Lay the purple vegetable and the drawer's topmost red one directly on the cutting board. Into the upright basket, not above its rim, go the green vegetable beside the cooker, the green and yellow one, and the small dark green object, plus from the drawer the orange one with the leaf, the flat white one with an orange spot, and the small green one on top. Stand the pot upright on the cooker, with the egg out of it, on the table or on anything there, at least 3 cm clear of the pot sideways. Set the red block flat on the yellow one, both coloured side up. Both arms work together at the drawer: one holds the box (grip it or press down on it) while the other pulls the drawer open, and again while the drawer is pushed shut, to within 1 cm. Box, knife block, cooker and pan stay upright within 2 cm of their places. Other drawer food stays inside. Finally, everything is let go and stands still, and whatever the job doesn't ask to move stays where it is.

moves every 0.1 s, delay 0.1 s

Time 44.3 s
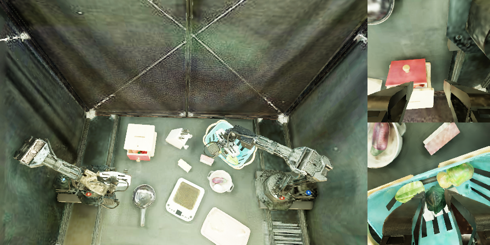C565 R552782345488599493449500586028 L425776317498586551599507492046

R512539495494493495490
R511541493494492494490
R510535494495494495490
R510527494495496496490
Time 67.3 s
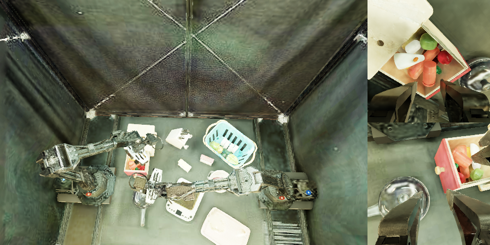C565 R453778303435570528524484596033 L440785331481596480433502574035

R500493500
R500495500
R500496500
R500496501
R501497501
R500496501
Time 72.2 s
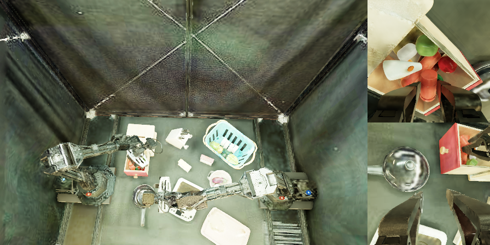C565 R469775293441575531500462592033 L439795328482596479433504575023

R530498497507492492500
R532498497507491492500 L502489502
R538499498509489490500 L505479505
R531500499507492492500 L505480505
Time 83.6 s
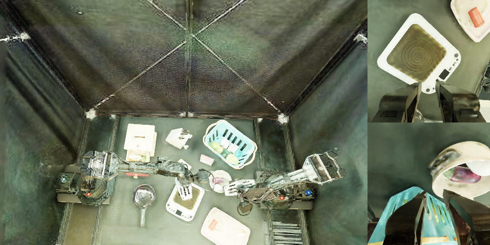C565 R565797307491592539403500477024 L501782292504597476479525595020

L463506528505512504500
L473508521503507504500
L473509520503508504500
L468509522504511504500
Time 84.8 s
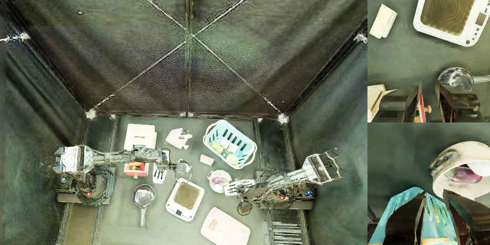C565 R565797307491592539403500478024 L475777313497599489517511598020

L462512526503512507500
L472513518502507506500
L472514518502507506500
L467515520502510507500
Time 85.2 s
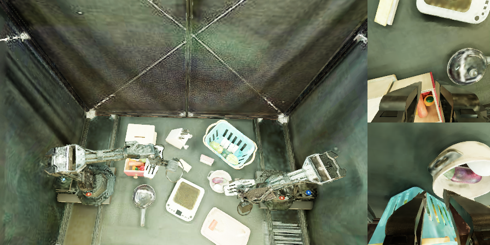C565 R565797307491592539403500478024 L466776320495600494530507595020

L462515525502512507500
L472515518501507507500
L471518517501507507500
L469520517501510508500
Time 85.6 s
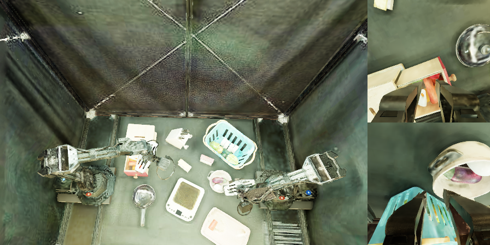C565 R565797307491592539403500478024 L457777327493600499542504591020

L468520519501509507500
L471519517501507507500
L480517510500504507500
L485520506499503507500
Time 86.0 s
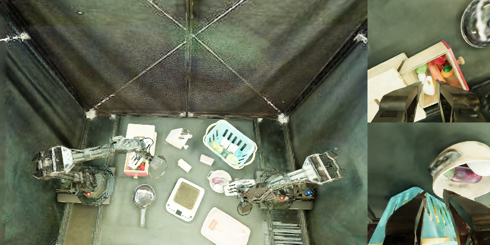C565 R565797307491592539403500478024 L449779333491600503550502586020

L486523504499504506500
L485525504499503506500
L486523504499502506500
L487521503499502506500
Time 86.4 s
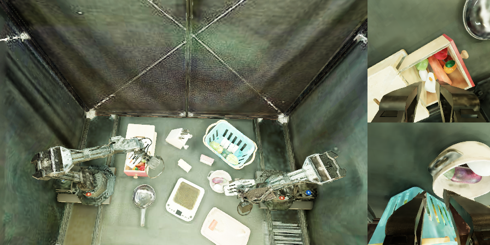C565 R565797307491592539403500478024 L447782334490599505554501584020

L488520503499502506500
L487520502498502506500
L487520502498502506500
L488519502498501506500
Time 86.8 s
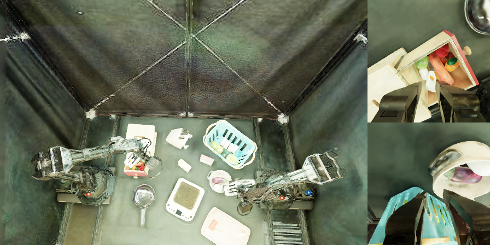C565 R565797307491592539403500478024 L445784335490599506557501582020

L490517500498500506500
L491516499498500506500
L492515498498500506500
L492514498498500506500
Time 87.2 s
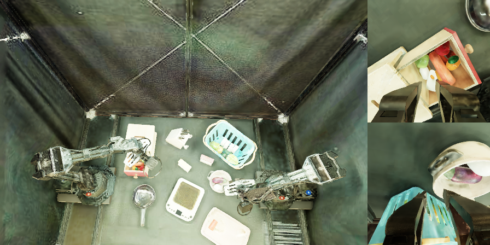C565 R565797307491592539403500478024 L445785336490599507557500582020

L492514498498500506500
L493512499498500505500
L496508499498499503500
L498504500
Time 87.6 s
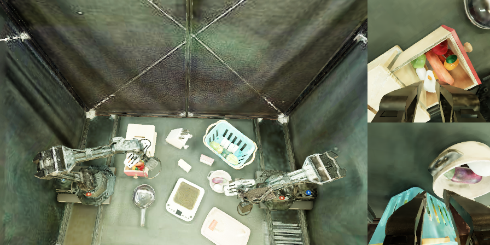C565 R565797307491592539403500478024 L443788336485599505557504582020

hold
hold
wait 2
R498508504
R497516508
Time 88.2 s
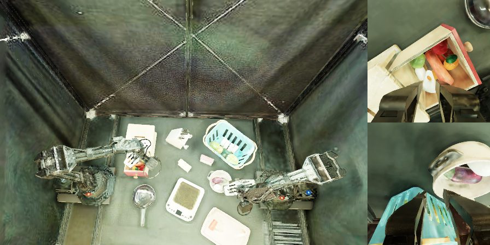C565 R565797307491592539403500477024 L443788336485599504557505582020

R498519509
R499516508
R499514507
R500512507
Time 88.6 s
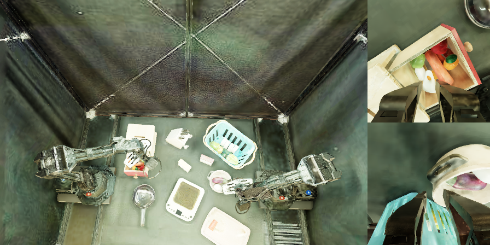C565 R564803310490592539403500477024 L443788336485599504557505582020

R500510506
R499509505
R500509504
R501509505
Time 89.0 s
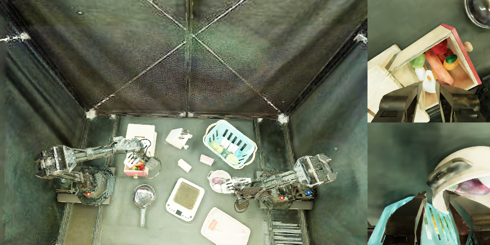C565 R564806311490592539403499477024 L443788336485599504557505582020

R501507504
R501504503
R501502502
R501501502
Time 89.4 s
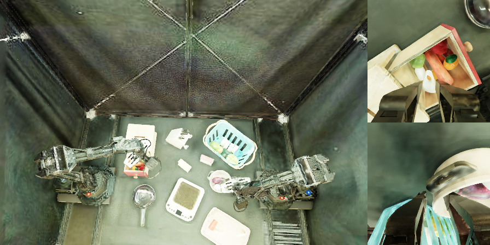C565 R563808312490592539403500477024 L443788336485599504557505582020

R502501502
R502501501
hold
R500501500501500500476
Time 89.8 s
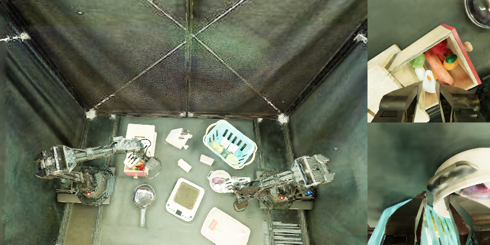C565 R564808312491592539403500477024 L443788336485599504557505582020

R501501501501500500476
R500500500500499500490
hold
hold
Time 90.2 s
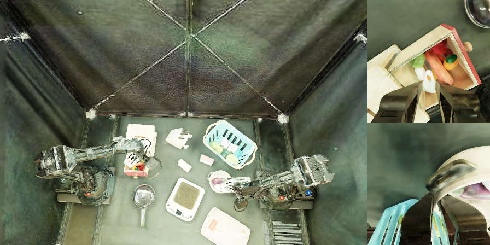C565 R564808313491591539403500478004 L443788336485599504557505582020

hold
hold
hold
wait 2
R500489500
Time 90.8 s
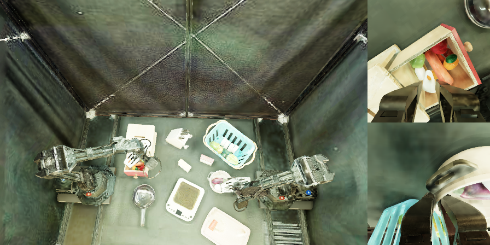C565 R564808313491591539403500477004 L443788336485599504557505582020

R500479499
R493466496500505500497
R483458492500509501497
R468458484500511501497
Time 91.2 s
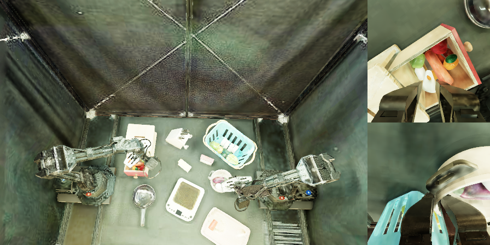C565 R563799312494592539402501482004 L443788336485599504557505582020

R458461478499511501497
R457471476499510501497
R459479477500509501497
R462484479500508501497
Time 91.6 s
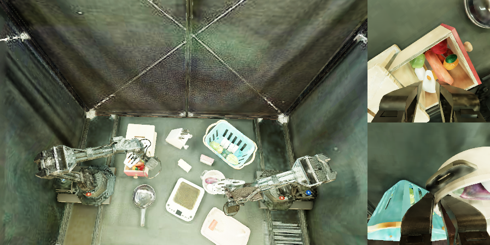C565 R550789305499592539400501494004 L443788336485599504557505582020

R462488479500508501497
R461490479500509501497
R462491479500508502497
R461495478500508502497
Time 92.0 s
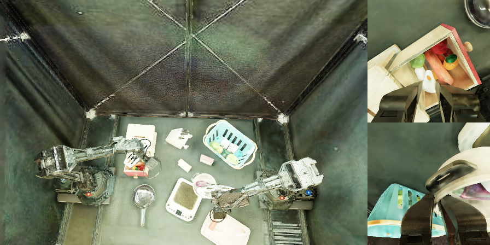C565 R538787299503592539400502504004 L443788336485599504557505582020

R460499478500508502497
R462501478500508502497
R468507481501507502497
R473511484501506502497
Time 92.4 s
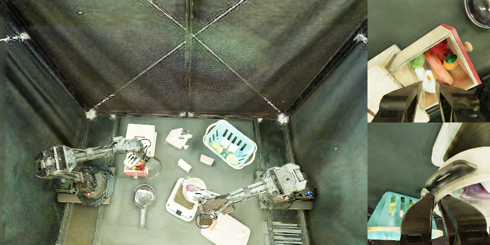C565 R526789293507592540401502513004 L443788336485599504557505582020

R478512487500506502497
R481509489500505502497
R487504492500503502497
R491502494500502503497
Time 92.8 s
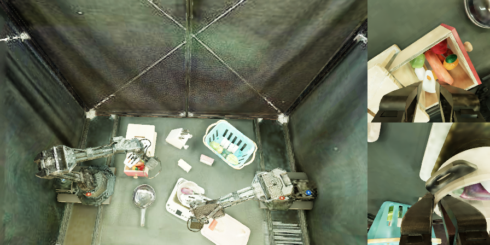C565 R521795290510591540402503519004 L443788336485599504557505582020

R494503496500502503497
R494503495
R495502495
R495502496
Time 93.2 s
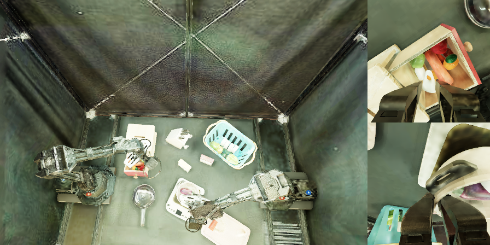C565 R520798290510591539402502520004 L443788336485599504557505582020

R496503496
R496503497
R497500498
R498499497
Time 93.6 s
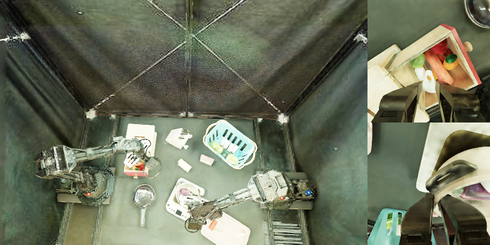C565 R520800289509591540402501520004 L443788336485599504557505582020

R498499497
R498499497
R498500497
R498499497
R498499497
R498499498500500501520
R498499498500500501520
R499499498500500501514
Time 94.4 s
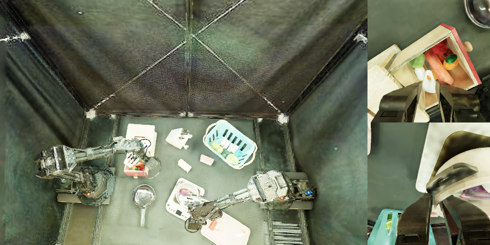C565 R519800289509591540402501520021 L443788336485599504557505582020

R499497499
R499497499
R500498500
R499497500
R499498500
R499498500
R499498500
hold
R499498500
hold
R499498500
R499498500
R499498500
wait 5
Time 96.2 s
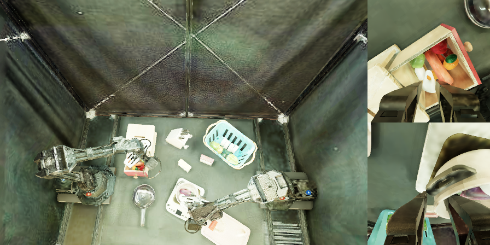C565 R519800289508591540402500521023 L443788336485599504557505582020

R499487497
R499474495
R499475495499506503500
R499483495499511506500
R498489497498516508500
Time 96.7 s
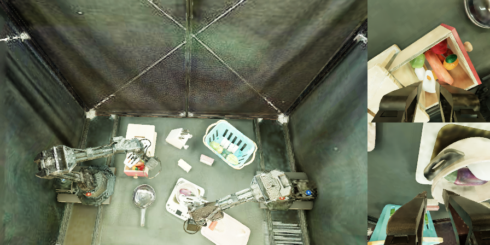C565 R519792287507592539404496528023 L443788336485599504557505582020

R498490498498518509500
R496490499498519509500
R495491501498519509500
R494492503497520509500
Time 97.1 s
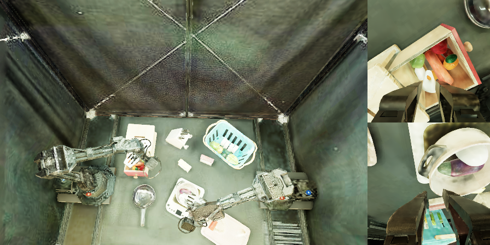C565 R518789286505593536414486548023 L443788336485599504557505582020

R494492505497520509500
R493492505497520509519
R492492505497520508519
R492494506497521508511
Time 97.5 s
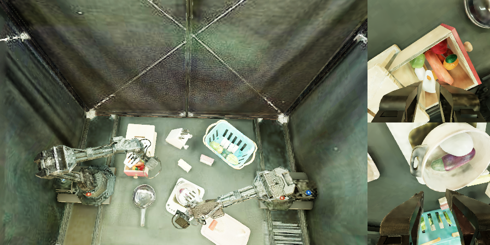C565 R516786286503595532430479568040 L443788336485599504557505582020

R491494506497521508500
R491494507497521508500
R491495507497521508500
R490495507497521508500
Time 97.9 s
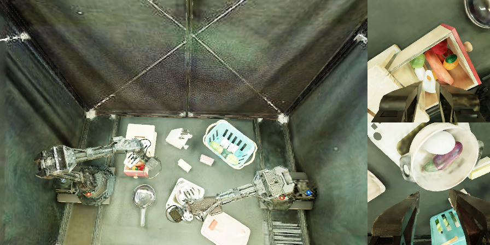C565 R513784288501596528452476584042 L443788336485599504557505582020

R490496507497521508500
R489498508496521508500
R489499508496521507500
R489501509496521507500
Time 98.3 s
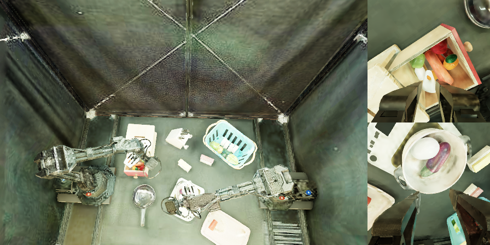C565 R510782289498597524478476595042 L443788336485599504557505582020

R490505509496521506500
R491508509496521506500
R491510509496521506500
R493513507496521505500
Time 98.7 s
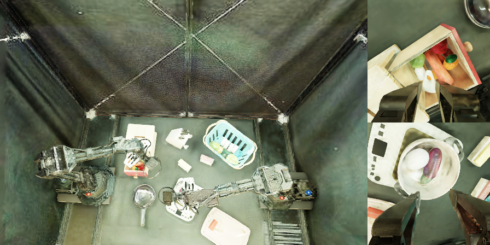C565 R507781291495598520505480598042 L443788336485599504557505582020

R495515507496520504500
R498516506497514502500
R501517507498509500500
R502518505499508499500
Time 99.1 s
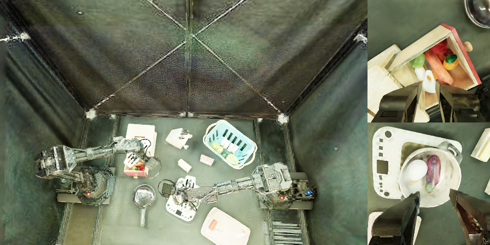C565 R505783291492598517524485596042 L443788336485599504557505582020

R502519507499508499500
R502518507499506499500
R502515506499504498500
R503513506500503497500
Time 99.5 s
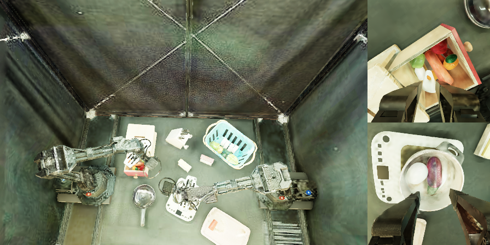C565 R505785292491598517531487594042 L443788336485599504557505582020

R503512505500502497500
R502511505
R502511505
R502508504
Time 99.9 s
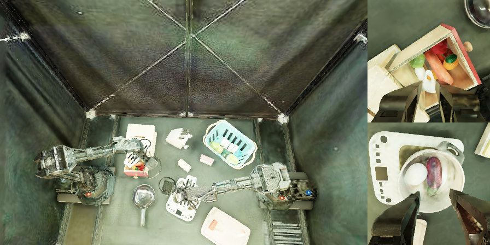C565 R505787293493598517532487594042 L443788336485599504557505582020

R502505503
R501503501
hold
hold
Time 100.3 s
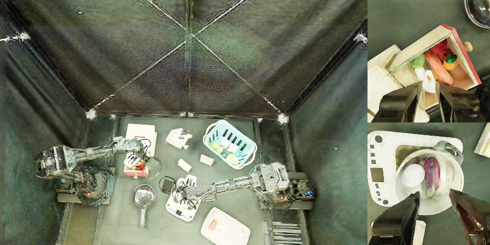C565 R506788293494598517532486594042 L443788336485599504557505582020

hold
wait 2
R499509501
R498518503500499501500
R498523504
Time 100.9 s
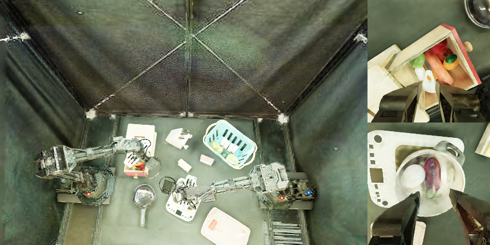C565 R505791293494598516531486594042 L443788336485599504557505582020

R498521504
R498518504
R498511502
R498508502
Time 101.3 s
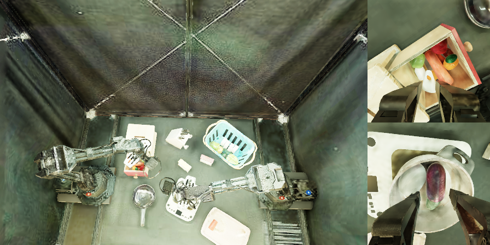C565 R505797294493598516531486594042 L443788336485599504557505582020

R499507502500499501500
R499510503
R498511502
R498512500
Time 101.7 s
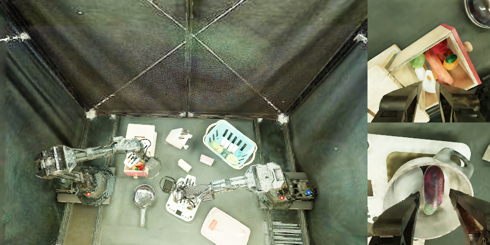C565 R505799296493598517532486594042 L443788336485599504557505582020

R498512497
R498511495
R498509494
R499509493
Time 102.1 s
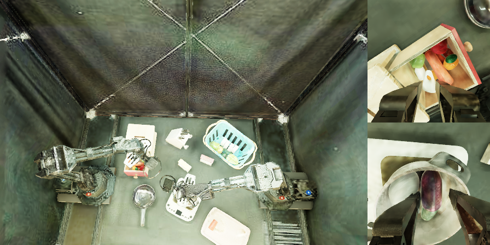C565 R505800298493598517532486594041 L443788336485599504557505582020

R499508493
R499508494
R498508493
R498508493
R499509493499498500460
R498508493499498500460
R499505494499498500472
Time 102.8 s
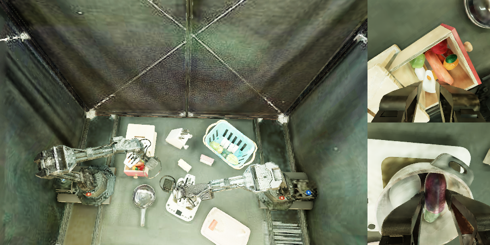C565 R504801297492598517532487594027 L443788336485599504557505582020

R501505495500498499474
R501504495500498499474
R500503495500498499474
R500503495
R501505495
R501504494
R500503494
R501504495
R501504494
R500503494
R501504494
R501504494
R501504495
R501504495
R501504495
R501504494
R501492495
R501480494
R504466491499498500490
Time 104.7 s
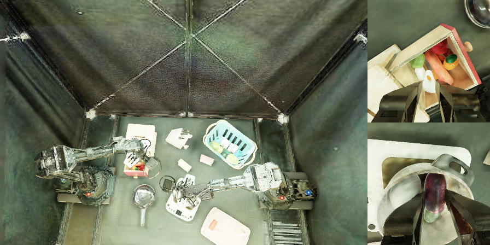C565 R505801297495598517531486594027 L443788336485599504557505582020

R506454488498497502490
R512456480498496504490
R520465474497496504490
R527475469497496503490
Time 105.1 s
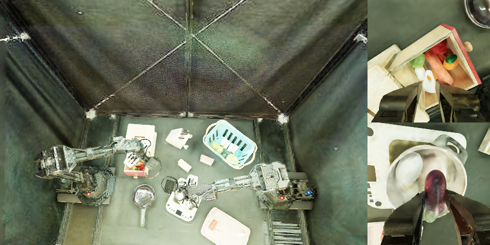C565 R510791292494599514528488595027 L443788336485599504557505582020

R520482478498498502490
R520487478498498502490
R525491477498498502490
R530491471498497503490
